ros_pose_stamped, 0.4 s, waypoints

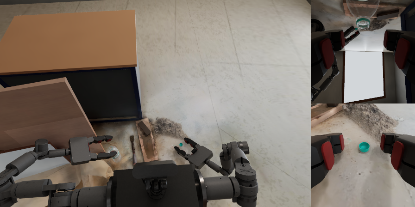R 451 -254 31, 70 52 -50, 59 -80 -1, 106. L 382 299 301, 24 -83 -51, 97 25 5, 106. Camera -98 4 1619, 53 -3 -85, -7 -100 -1
right_pose: {position: {x: 0.4507, y: -0.2544, z: 0.0308}, orientation: {x: -0.823, y: -0.269, z: -0.474, w: 0.159}}
right_gripper: {position: 0.1057}
left_pose: {position: {x: 0.3819, y: 0.2989, z: 0.3014}, orientation: {x: 0.540, y: 0.680, z: -0.286, w: 0.406}}
left_gripper: {position: 0.1060}

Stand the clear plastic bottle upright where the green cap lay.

right_pose: {position: {x: 0.4494, y: -0.2547, z: 0.0259}, orientation: {x: -0.824, y: -0.265, z: -0.476, w: 0.154}}
right_gripper: {position: 0.1053}
left_pose: {position: {x: 0.3819, y: 0.2990, z: 0.3013}, orientation: {x: 0.539, y: 0.680, z: -0.286, w: 0.406}}
